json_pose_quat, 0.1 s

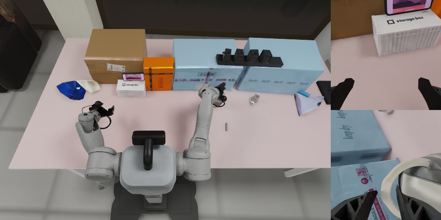R 569 -478 182, 55 -59 -59, -39 43 -81, 29. L 459 308 161, 78 -21 -60, -25 -97 0, 82. Camera -189 -46 1276, 48 -2 -88, -1 -100 2
{"right": {"position": [0.569, -0.478, 0.182], "rotation": [0.167, -0.322, 0.830, -0.423], "gripper": 0.029}, "left": {"position": [0.459, 0.308, 0.161], "rotation": [0.059, 0.886, -0.114, 0.446], "gripper": 0.082}}

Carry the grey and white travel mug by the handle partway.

{"right": {"position": [0.573, -0.483, 0.177], "rotation": [0.166, -0.323, 0.831, -0.422], "gripper": 0.028}}
